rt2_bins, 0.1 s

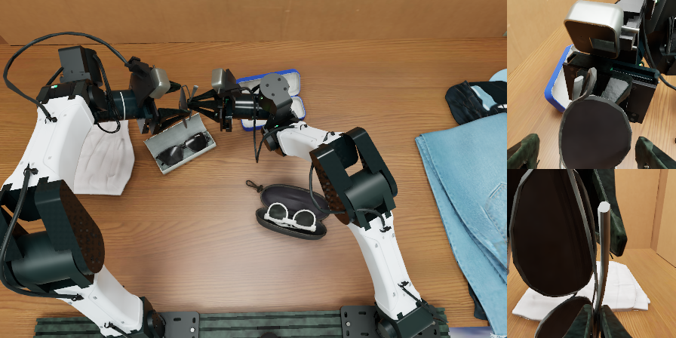R 460 155 158, 5 100 6, 100 -5 0, 4. L 441 174 201, 33 -85 -41, -94 -33 -6, 58. Camera 60 34 801, 35 -1 -94, -3 -100 0

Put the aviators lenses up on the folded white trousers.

0 128 128 128 128 128 128 255 128 128 128 128 128 129 119
